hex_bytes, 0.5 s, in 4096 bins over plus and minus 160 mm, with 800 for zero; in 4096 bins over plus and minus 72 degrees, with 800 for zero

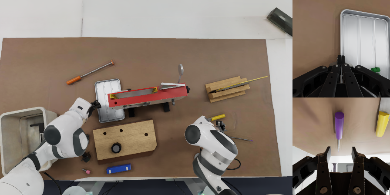R 428 815 -88, 71 69 -9, 12 0 99, 47. L -257 861 86, 17 89 43, 95 -26 16, 4. Camera 885, 2 99 13, 100 -3 0

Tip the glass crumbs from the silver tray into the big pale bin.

80080080080080080075C8735B770B8008007FCFFF
